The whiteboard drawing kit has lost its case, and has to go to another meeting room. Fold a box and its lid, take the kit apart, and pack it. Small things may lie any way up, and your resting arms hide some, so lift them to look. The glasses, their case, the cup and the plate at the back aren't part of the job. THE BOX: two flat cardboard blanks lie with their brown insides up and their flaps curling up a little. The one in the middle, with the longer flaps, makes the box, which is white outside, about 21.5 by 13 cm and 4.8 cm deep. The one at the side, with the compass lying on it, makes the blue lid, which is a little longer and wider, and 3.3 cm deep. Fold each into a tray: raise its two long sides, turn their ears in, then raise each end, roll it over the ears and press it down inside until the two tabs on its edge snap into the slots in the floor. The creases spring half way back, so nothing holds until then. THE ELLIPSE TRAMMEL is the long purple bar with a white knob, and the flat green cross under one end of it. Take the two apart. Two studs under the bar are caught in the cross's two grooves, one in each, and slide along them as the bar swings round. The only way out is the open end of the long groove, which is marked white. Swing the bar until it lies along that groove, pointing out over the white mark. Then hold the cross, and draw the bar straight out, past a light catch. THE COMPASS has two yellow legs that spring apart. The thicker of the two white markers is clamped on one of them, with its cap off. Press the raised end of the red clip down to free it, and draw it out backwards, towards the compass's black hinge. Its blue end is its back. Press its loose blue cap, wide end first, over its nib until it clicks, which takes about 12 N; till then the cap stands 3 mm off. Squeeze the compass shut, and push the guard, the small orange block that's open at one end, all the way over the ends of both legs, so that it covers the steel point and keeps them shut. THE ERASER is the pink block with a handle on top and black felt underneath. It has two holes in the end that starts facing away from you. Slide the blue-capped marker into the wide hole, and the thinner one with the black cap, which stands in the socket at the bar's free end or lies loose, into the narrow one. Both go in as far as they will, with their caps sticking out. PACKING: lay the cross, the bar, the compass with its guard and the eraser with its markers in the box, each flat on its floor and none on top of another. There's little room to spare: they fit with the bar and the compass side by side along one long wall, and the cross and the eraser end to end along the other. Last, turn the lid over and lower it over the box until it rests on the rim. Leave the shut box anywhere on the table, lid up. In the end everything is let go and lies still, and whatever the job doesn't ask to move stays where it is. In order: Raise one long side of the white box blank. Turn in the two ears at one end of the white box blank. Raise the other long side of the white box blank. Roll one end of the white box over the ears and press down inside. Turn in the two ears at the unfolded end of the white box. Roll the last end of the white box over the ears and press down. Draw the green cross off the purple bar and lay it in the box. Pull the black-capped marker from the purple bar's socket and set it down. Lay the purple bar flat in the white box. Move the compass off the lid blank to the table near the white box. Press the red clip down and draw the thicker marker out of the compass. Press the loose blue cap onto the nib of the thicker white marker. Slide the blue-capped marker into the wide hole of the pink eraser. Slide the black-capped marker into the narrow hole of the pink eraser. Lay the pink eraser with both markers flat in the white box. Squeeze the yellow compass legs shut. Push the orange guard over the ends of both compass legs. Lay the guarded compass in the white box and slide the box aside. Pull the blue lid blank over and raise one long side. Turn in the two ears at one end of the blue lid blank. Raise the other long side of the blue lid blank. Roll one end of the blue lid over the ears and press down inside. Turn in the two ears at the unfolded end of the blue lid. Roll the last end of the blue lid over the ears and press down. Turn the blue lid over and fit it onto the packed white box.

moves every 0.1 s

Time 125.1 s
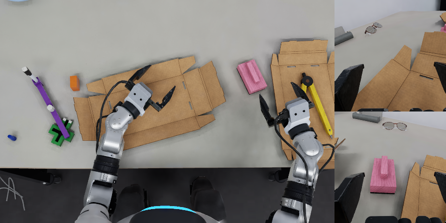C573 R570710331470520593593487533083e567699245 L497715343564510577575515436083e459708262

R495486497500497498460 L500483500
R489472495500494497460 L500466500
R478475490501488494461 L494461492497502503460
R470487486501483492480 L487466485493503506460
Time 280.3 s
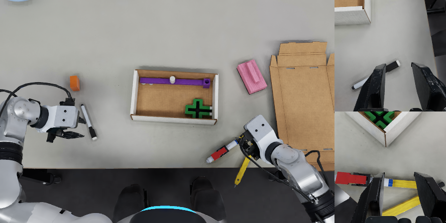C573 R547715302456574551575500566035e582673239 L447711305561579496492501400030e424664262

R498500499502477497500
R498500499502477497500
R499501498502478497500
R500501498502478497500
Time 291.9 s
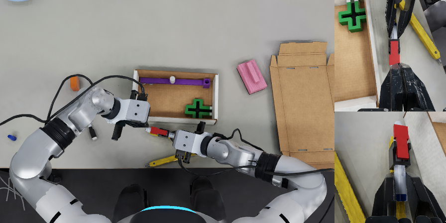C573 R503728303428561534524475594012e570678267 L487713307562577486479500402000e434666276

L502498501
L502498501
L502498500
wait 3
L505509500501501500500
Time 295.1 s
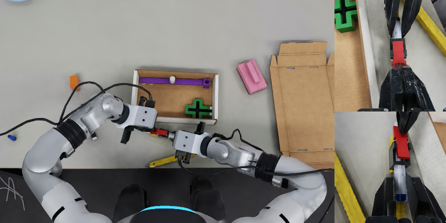C573 R503728303428561534524475594012e570678267 L492724307564575485476502403000e437673278

L496509499
L496509498
L496509498498500503500
L496509498498500503500
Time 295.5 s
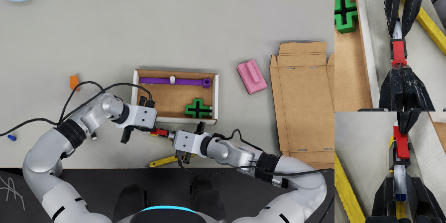C573 R503728303428561534524475594012e570678267 L492724307565575485475502403000e437673278

L496509498499499503500
L497508498
L496509498
L496509499499499503500
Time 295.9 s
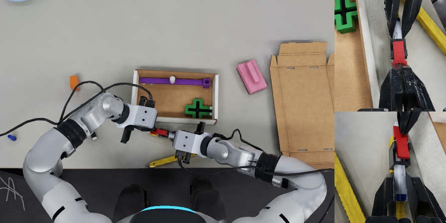C573 R503728303428561534524475594012e571678267 L492724308565575485475502403000e438673278

L496509499499499503500
R506499499 L496509498499499503500
R511499498500500499490 L496509498
R519498497500500498490 L496509498499499503500
R522498496500500497490 L496508498498499503500
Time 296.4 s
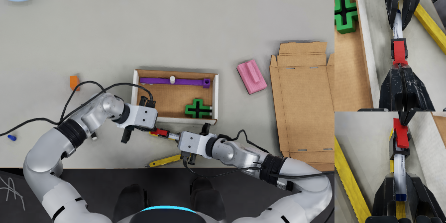C573 R507728302430563533524476594012e573676265 L492724308564575485475502403000e438673278

R524497495 L496508497498499502500
R524498495500499498490 L496508497
R523497496 L496508498
R519497496 L495508498498499503500
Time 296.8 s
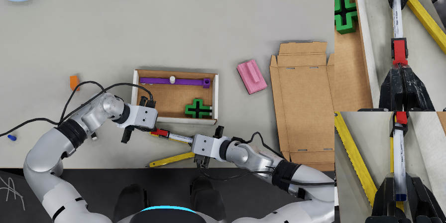C573 R516728300431565532523477595012e576673260 L492724308565575485475502403000e438674278

R516497497 L495508498498499503500
R510498499 L495508497498499503500
R509499501 L495508498498499503500
R509499501 L495508498499499503500
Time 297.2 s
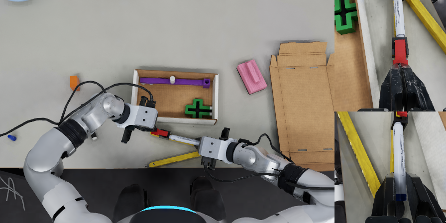C573 R519727298430564532522477595012e578671258 L492724308565575485474502403000e438674278

R511499501 L495508498499499503500
R512500501 L495508498499499503500
R512500500 L495508498499498503500
R512501500 L495508498498499503500
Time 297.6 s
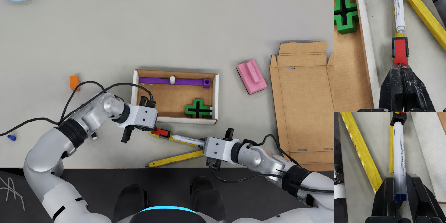C573 R522727298430564532522476595012e579670256 L492724308565575485475503403000e438674278

R509501500 L494508498498499503500
R506501501 L494508497498499503500
R505501501 L495508498499499503500
R505501501 L495508498499499503500
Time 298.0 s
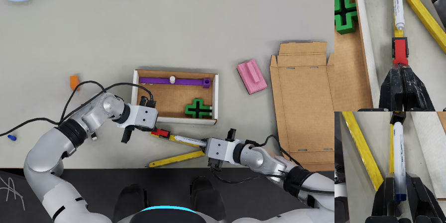C573 R522727298430563532522476595012e579670256 L492724308565575485474502403000e438674278

R505501502 L495508498499499503500
R505501502 L495508498499499503500
R504501502 L495508498499499503500
R504501501 L494508498499499503500
R504501501 L494508498498499503500
R504501502 L494508498498499503500
R504501502 L495508498498499503500
R504501501 L495508498499499503500
R504501501 L495508498499499503500
R504501501 L495508497499499502500
R504501501 L495508498499498503500
R504501501 L495508498499499503500
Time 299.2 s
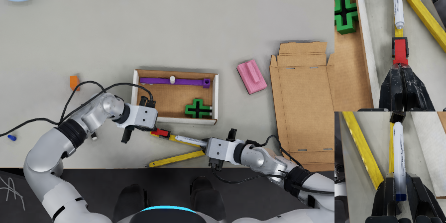C573 R523727298430564532522476595012e579670256 L492724308565575485475503403000e438674278

R503501501 L494508498498498503500
R502501501 L494508498498499503500
L495508497498499503500
L495508497498499503500
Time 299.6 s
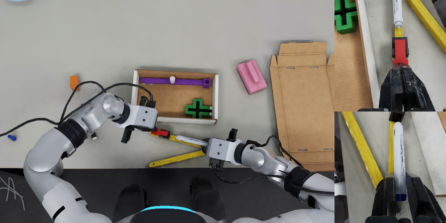C573 R523727298430564533522476594012e579669255 L492724308565575485475502403000e438673278

L495507497498499503500
L495508498498499503500
R501486500 L495496498498499503500
R500472500 L495485497499499503500
R498462499 L494475496498498502536
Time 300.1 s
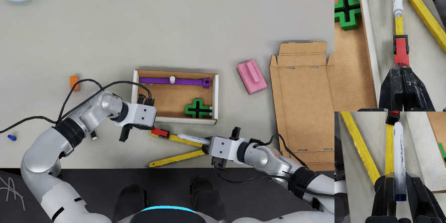C573 R525722298431565533522475594012e580666254 L490722308562577487477502403005e436671278

R496460498 L494469497498496501536
R497475498 L484476497498490501525
R496488498 L473488497497484502506
R497497499 L467497497496481503500
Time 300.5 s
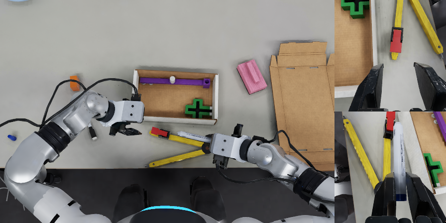C573 R524714298431564533522476594012e580661252 L482715308561579493491498400036e431665273

R498498501 L467499497496480503500
R499498501 L466500497496480503500
R499498501 L466500497496479503500
R499498502 L466501497496480503500
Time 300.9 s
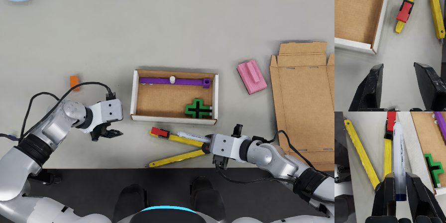C573 R524714297431564533522476595012e580661252 L468714307557582505517494402036e426662265

R499498501 L465501497496479503500
R499498501 L464501498496479503500
R499498501 L464501498496479504500
R499498501 L463501498496479504500
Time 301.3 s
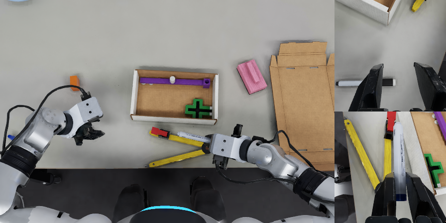C573 R524714297431564533522476595012e580661252 L456714307551585516542492410036e423659258

R499498501 L462502497495479504500
R499498501 L461502497495478504500
L460503497495478504500
L459504496495478504500
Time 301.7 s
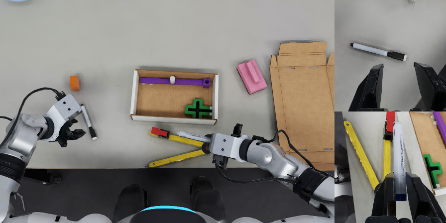C573 R524714298431564533523476594012e580661252 L442714307541588524564491424036e422657254

L459504496495478504500
L459503496495477504500
L458503495495477505500
L457503495495477505500
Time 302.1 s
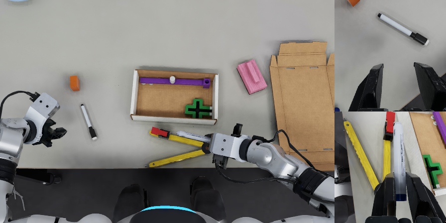C573 R524714298431564533522476594012e580661252 L429714306530591529582491443036e422657252

L457502495495477505500
L456502495495477505500
L457502495495477505500
L457502495495477505500
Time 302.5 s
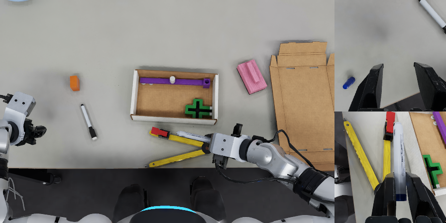C573 R524714298431564533522476594012e580661252 L416714306517593532594494467036e422657253

L457502494495477505500
L470503494496484504500
L472503493496486504500
L472502493496487504500
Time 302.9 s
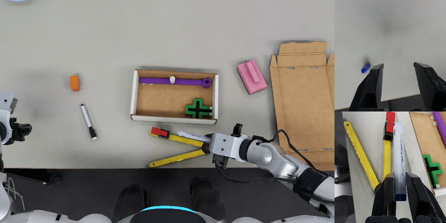C573 R524714298431564533522476594012e580661252 L406714306508595532599496487036e423658256

L471502494496486504500
L478502493497490503500
L482504493497492503500
L484506493497493503500
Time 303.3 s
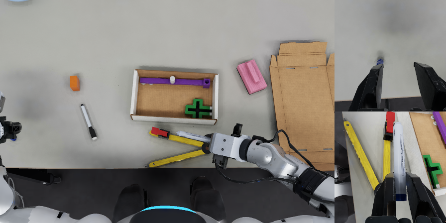C573 R524714298431564533522476594012e580661252 L401713306503595531600498497036e423659259

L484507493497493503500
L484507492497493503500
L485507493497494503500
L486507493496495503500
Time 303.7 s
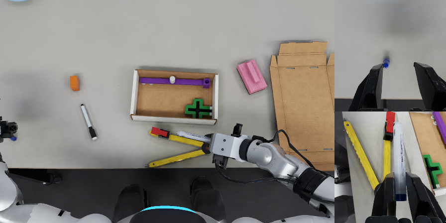C573 R524714298431564533522476594012e580661252 L398715306500595531600499505036e424660261

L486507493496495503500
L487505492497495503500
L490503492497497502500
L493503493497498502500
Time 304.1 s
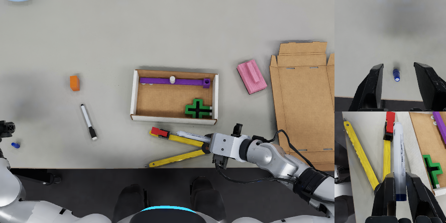C573 R524714298431564533522476594012e580661252 L396716306498596530600500508036e425661263

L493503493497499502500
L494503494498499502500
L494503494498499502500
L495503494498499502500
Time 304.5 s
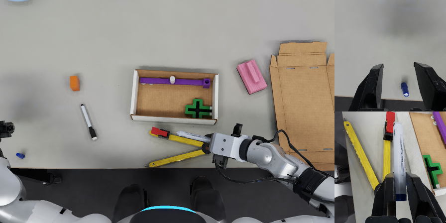C573 R524714298431564533522476594012e580661252 L395716306498596529600500509036e425662263

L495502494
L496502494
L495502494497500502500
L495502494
